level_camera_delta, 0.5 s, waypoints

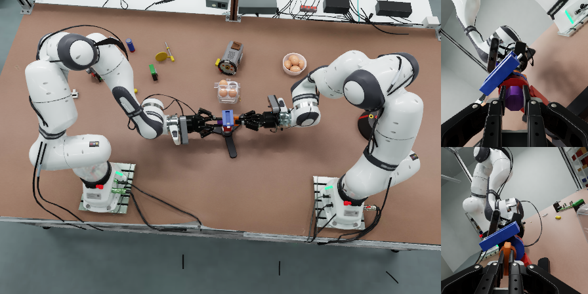R 89 1137 561, -100 -1 -6, -6 51 86, 10. L 8 1139 557, 100 -4 5, 6 72 -69, 26. Camera 1276, 1 93 36, 100 -1 0

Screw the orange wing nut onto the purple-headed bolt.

R489504503501501501490 L500500500500500500474
